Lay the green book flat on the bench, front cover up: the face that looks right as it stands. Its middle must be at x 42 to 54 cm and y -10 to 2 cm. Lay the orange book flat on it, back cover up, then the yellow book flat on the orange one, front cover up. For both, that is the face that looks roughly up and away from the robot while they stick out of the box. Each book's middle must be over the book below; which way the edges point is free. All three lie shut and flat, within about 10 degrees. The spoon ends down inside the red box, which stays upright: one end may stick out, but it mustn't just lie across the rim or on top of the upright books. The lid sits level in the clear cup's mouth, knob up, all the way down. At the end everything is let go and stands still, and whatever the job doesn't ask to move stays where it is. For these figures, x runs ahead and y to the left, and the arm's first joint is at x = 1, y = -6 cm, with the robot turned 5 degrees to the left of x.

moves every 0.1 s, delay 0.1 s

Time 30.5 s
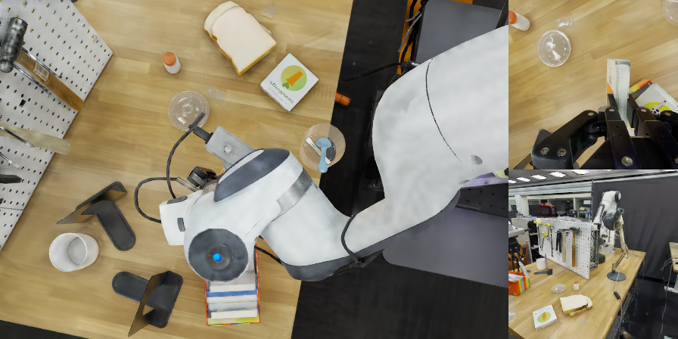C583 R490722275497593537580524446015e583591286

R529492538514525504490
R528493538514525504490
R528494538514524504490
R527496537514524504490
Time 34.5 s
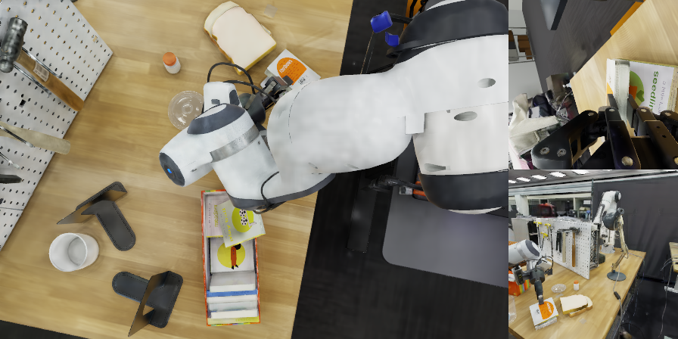C583 R520750329561553560462585463015e557623282

hold
hold
hold
hold
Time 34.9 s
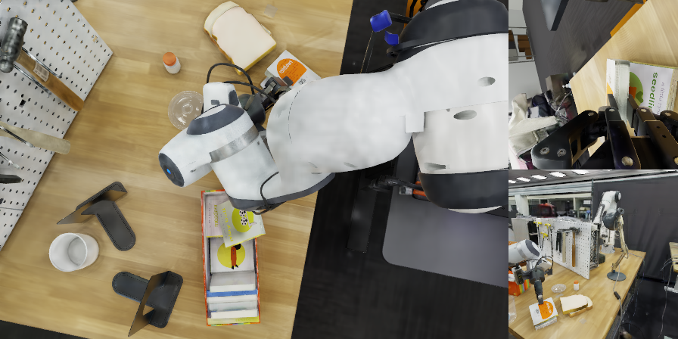C583 R520750329561553559463585462015e557623282

R502499501500500500540
R503498502500500501540
R505499503500500501540
R506500504500500501540
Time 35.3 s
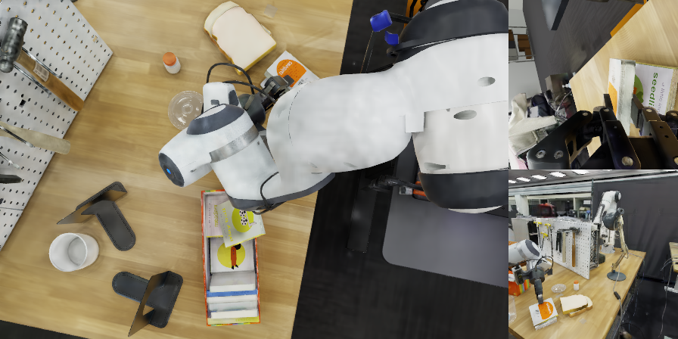C583 R520750329561553559464585462029e557623283

R508502506500500501540
R511503507500500501540
R511505508500500501537
R510507508500499501528
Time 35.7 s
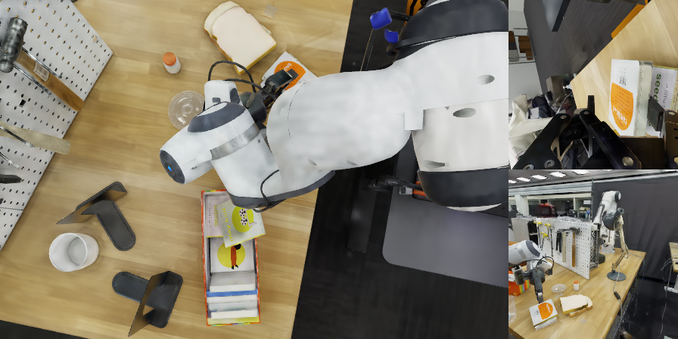C583 R522750330562552559464585462064e557623283

R498504495500499502519
R487500482500498502511
R486478475500491501500
R489457474500485499500
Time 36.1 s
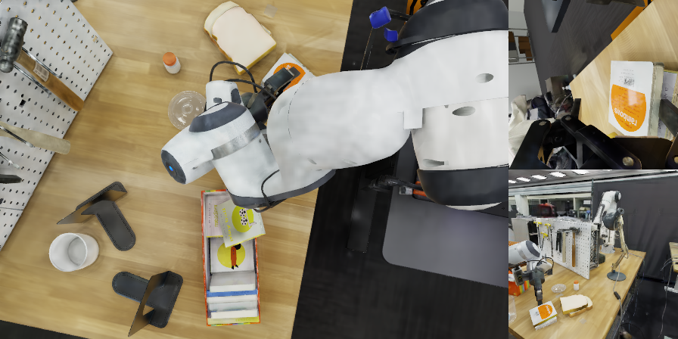C583 R521750329562553559464585462087e558622283

R494447474501479498500
R499444475501474498500
R504455474500472497500
R507467474500471496500
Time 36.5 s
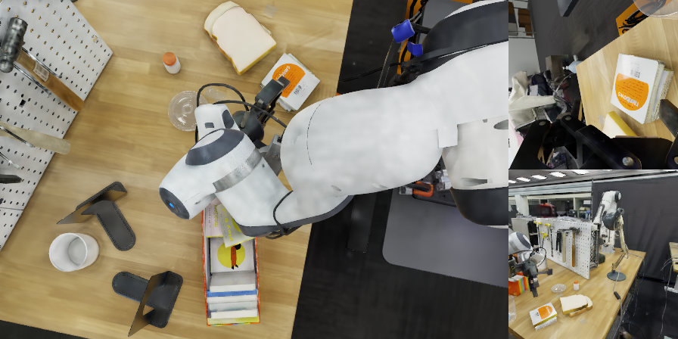C583 R516738320551551569474586456087e563615278

R506478474500471496500
R504486474499471497500
R501491473499471497500
R500491473498470497500
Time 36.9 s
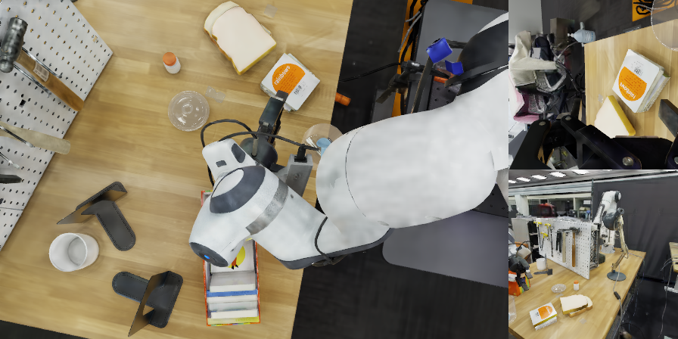C583 R516731311534548581491587452087e570607273

R499491472498470497500
R500490471497470497500
R500490471497470497500
R500490470497470496500
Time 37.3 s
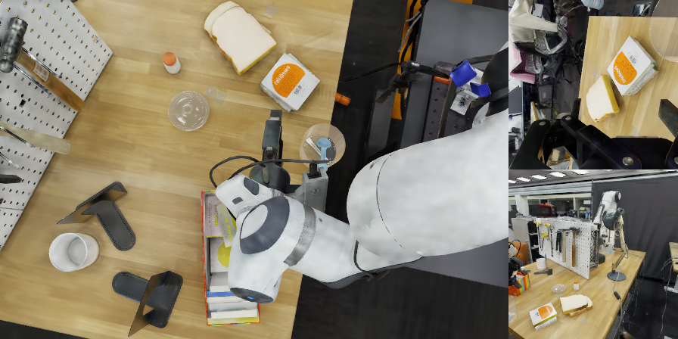C583 R514730302512547587508587451087e576603270

R500490470497470496500
R500490469497470496500
R501490469497470496500
R501490468497470496500
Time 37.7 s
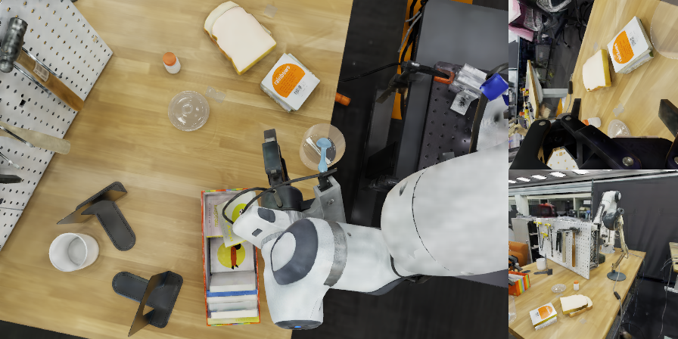C583 R512727292490548587525586456087e581598268

R502491468498470495500
R503491467498470495500
R505494466497470495500
R507495464497471495500
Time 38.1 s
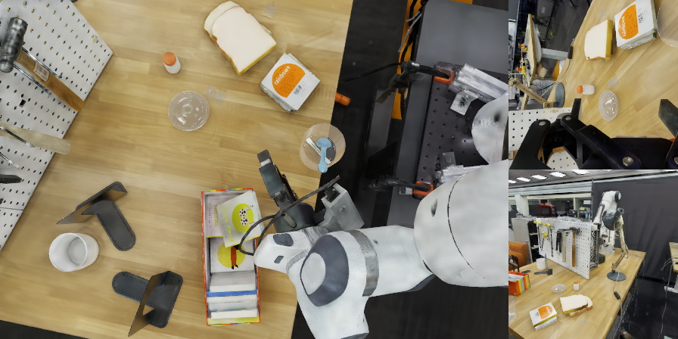C583 R510725283469549582540585465087e587594268

R509498462497471495500
R511500461498470494500
R514504458498470494500
R517508456498470494500
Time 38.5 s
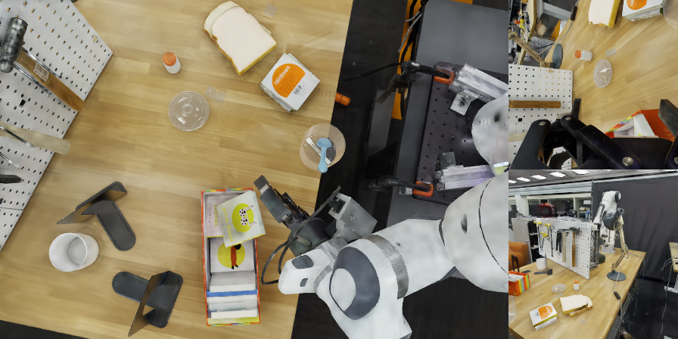C583 R509724271450551570551582477087e591591269

R519510455498470494500
R521511454498471494500
R516514458498473494500
R512515463498475494500
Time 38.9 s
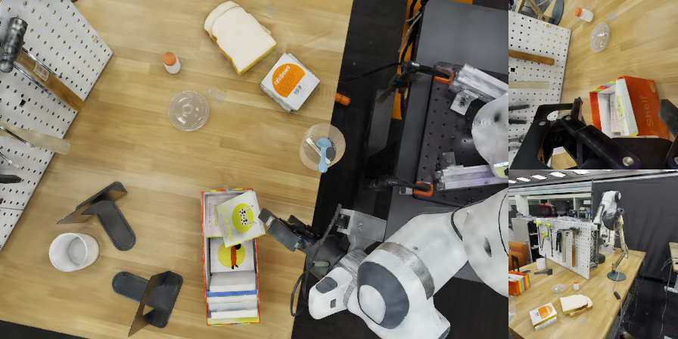C583 R511727258435554554559580492087e594589268

R509515470498479495500
R504516483498486495500
R501517491499491496500
R499518497499495496500
